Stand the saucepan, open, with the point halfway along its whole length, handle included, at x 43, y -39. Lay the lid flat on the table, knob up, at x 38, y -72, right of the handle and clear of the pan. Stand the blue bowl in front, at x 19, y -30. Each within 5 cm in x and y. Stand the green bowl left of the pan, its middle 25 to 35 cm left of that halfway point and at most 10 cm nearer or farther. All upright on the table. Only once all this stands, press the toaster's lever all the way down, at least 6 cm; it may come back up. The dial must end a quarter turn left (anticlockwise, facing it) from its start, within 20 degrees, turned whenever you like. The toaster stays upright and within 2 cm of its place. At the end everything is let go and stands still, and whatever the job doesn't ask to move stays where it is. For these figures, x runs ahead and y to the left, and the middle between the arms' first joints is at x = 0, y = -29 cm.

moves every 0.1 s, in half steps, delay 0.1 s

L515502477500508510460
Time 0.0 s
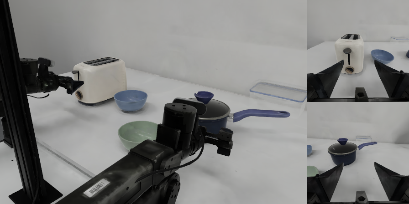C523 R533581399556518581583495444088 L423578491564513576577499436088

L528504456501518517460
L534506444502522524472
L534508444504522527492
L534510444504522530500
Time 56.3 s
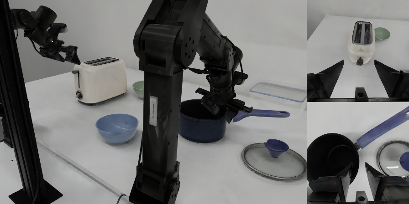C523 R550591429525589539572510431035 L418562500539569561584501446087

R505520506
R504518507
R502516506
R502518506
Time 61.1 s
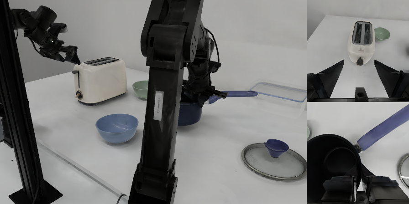C523 R533587449517589542583510445005 L418562500539569561584501446087

R484514518497502497496
R488522517497502497496
R491522515
R494522508
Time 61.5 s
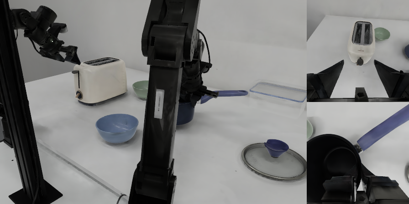C523 R528590452517589542584510447005 L418562500539569561584501446087

R501522504
R503526500
R503528497
R503526497
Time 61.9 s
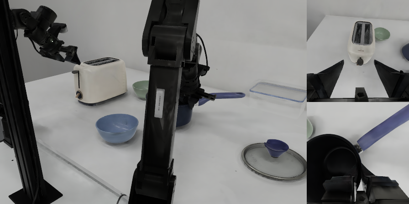C523 R528592453516589543584510447005 L418562500539569561584501446087

R502524499
R502524499
R502520499
R505514496
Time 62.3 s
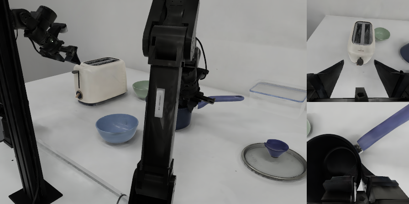C523 R528595454516589543584510447005 L418562500539569561584501446087

R505510496
R505508496
R505508496
R503510495
R503508495
R502506496
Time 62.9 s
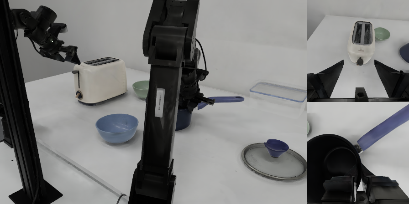C523 R528595454517589543584510446005 L418562500539569561584501446087

R501506494
R501506494
R501506494
R501506494
R501506494
R502506496
R502506496
R502506496
R502504496
R502504496
R502504496
R502504496
R502504496
R502504496
R502504496
R500504497
R500504497
R500502497
R499502496498498501540 L487508475494504505460
R499500496498498501540 L472514450486506509460
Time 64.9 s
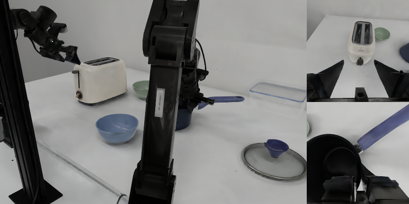C523 R528596454518589542583510445014 L417562499538570561584502445074

R495486491500498500540 L476514458488506507460
R488470495503498500540 L489510480494504505460
R486446483506498501540 L499504496498502501460
R483430473506498501526 L500502497498500501475
